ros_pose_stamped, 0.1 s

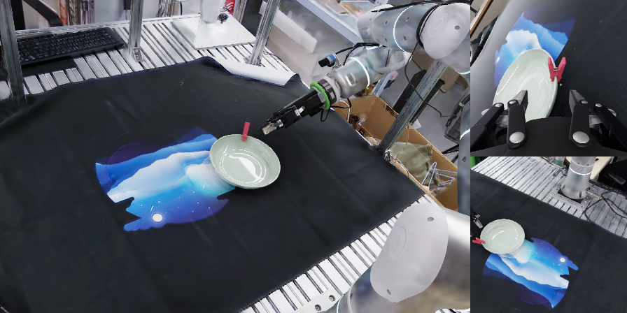R 561 -241 58, 8 86 -50, 62 -44 -65, 51. Camera -19 481 792, 49 -54 -69, -55 -80 24
pose: {position: {x: 0.5611, y: -0.2407, z: 0.0576}, orientation: {x: -0.825, y: -0.266, z: -0.195, w: 0.458}}
gripper: {position: 0.0506}

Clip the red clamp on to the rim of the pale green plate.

pose: {position: {x: 0.5627, y: -0.2611, z: 0.0885}, orientation: {x: -0.828, y: -0.265, z: -0.199, w: 0.453}}
gripper: {position: 0.0600}
